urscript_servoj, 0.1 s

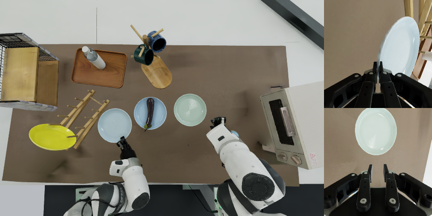R joints 28 -27 -3 -148 -23 142 -45, 448 -233 196, 42 -2 -91, 91 -5 42, 27. L joints 23 -63 -91 -158 -36 150 -152, 374 204 45, 59 39 -71, 60 38 71, 6. Camera 444 -6 866, 12 0 -99, 0 -100 0
servoj([0.4844, -0.4723, -0.0539, -2.5858, -0.4070, 2.4859, -0.7826]) # right
rq_move(178) # right
servoj([0.4096, -1.1012, -1.5877, -2.7594, -0.6316, 2.6154, -2.6554]) # left
rq_move(237) # left

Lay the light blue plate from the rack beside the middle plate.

rq_move(175) # right
servoj([0.4125, -1.0986, -1.5892, -2.7605, -0.6359, 2.6172, -2.6533]) # left
rq_move(254) # left
